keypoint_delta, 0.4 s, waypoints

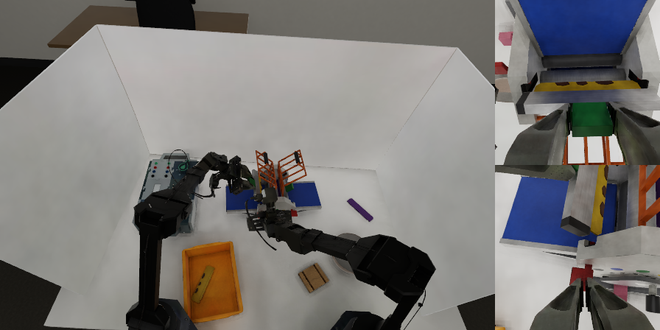R 82 842 439, -17 75 64, 97 3 23, 0. L 41 807 556, 71 70 5, -6 0 100, 32. Camera 980, 2 78 62, 100 -3 0

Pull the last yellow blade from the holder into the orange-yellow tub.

R518440495507499502503513483 L424508477524479437525464504
